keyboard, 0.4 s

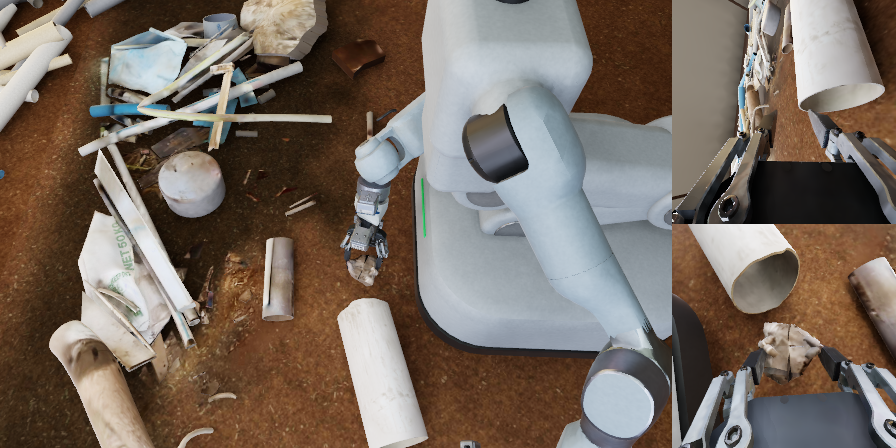R 65 1224 591, -9 88 -46, -96 4 27, 68. L 137 1154 156, -78 41 47, 50 86 8, 44. Camera 1304, 0 86 51, 100 0 0

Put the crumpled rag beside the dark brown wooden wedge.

R> a5 r5 w4 x40
